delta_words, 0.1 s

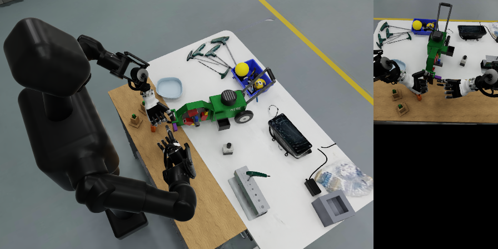R -84 1132 634, -11 0 99, 8 100 1, 35, tips -41 124 186, -43 178 203, -47 126 145, -65 132 133, -87 137 128. L -64 1148 684, 88 16 -45, -20 98 -6, 15, tips 36 112 196, 39 163 208, 41 119 149, 61 124 139, 84 127 136. Camera 1270, 0 86 50, 100 0 0

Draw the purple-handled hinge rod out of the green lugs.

R down 7 away 4 cw 1 tipleft 2 close 4 L tipaway 0 close 15
